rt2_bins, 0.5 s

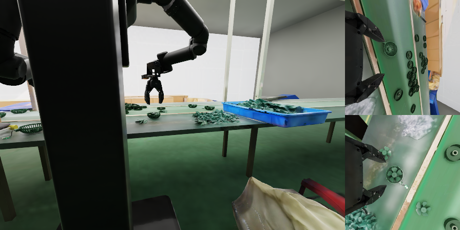R 307 -226 98, 0 0 -100, 44 -90 0, 85. L 466 328 109, 75 -23 -62, -27 -96 3, 108. Camera -598 -123 212, 95 -23 -20, -24 -97 0

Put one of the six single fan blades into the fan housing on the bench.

1 128 128 128 128 128 128 51 128 128 128 128 128 128 0
